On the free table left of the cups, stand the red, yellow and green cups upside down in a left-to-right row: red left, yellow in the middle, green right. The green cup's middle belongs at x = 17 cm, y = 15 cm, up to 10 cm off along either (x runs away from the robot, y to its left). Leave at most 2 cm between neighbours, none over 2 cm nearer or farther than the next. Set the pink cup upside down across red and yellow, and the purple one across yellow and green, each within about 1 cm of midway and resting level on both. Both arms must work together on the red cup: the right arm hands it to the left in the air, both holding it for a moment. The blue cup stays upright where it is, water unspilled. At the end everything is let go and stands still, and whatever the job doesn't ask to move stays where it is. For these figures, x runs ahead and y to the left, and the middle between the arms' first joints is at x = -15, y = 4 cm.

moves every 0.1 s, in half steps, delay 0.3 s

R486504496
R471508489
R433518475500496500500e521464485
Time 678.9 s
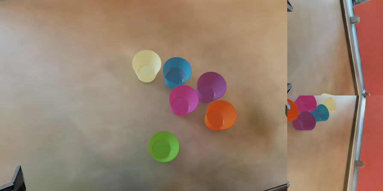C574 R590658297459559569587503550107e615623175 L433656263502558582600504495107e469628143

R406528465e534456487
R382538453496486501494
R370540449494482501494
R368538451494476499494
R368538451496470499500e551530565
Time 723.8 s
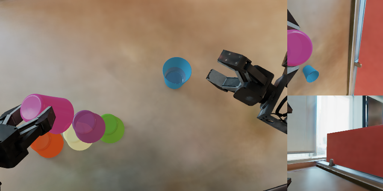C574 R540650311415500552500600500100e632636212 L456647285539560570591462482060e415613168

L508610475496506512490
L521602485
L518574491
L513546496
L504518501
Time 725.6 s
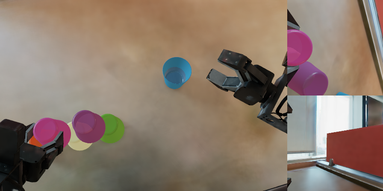C574 R540650312415500552500600500100e632636213 L452678280520570568596500472060e415612166

L500504500500500500524
L500502500500500500524
L502500500500500500518
L500500500500500500505
hold
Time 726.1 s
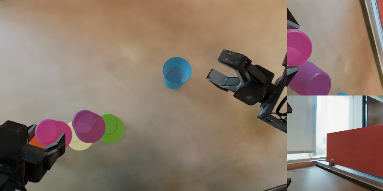C574 R540650312415500552500600500100e632636213 L452680280520571568596500472064e415613167

hold
L499490496
L497480491
L487458478
L477442464
L455448450
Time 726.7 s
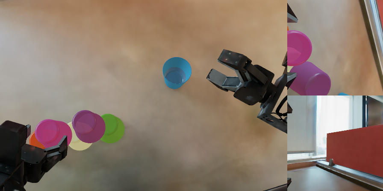C574 R540650312415500552500600500100e632636213 L451679279520571568596500471083e416612165

L441460440
L438482444
L443496453
L461504466
L473504478
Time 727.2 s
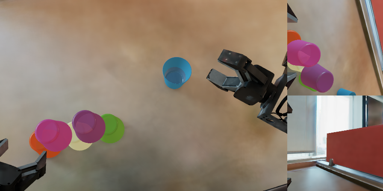C574 R540650312415500552500600500100e632636213 L443667269522570568596499470083e423604152

L487502490
L494502497
hold
hold
hold
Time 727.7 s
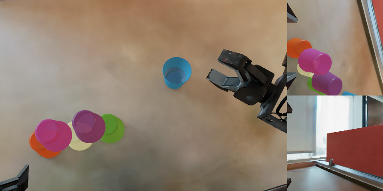C574 R540650312415500552500600500100e632636213 L436668263521570568596500471083e428600145

hold
hold
hold
hold
hold
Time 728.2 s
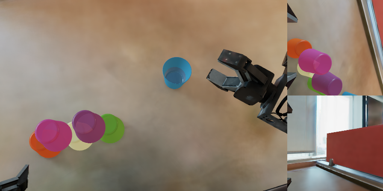C574 R540650312415500552500600500100e632636213 L435668263520571568596500471083e428600145

hold
hold
hold
hold
hold
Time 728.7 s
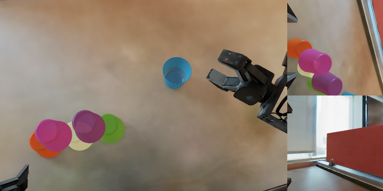C574 R540650312415500552500600500100e632636213 L435668263520571568596500471083e428600145

done
